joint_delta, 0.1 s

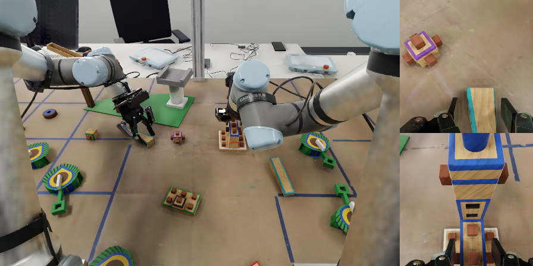R joints 104 -72 126 -176 -98 13, 545 -138 93, 52 -1 -85, -3 -100 -1, 46. L joints -87 -119 -101 -70 69 132, 529 175 31, -30 -40 -87, -82 58 1, 52. Camera -67 -31 587, 74 2 -67, 2 -100 -1

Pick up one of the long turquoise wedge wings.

R500500500500500500501 L498494493512497498496
